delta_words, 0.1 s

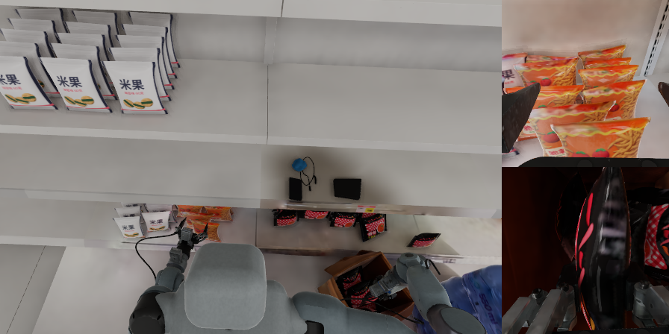R 561 1306 204, -9 99 -14, -42 9 90, 29. L -216 1217 504, 21 27 94, 98 -1 -22, 101. Camera 1602, 2 84 55, 100 -2 0

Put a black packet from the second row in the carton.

R right 3 down 34 near 6 tipnear 1 cw 1 close 3
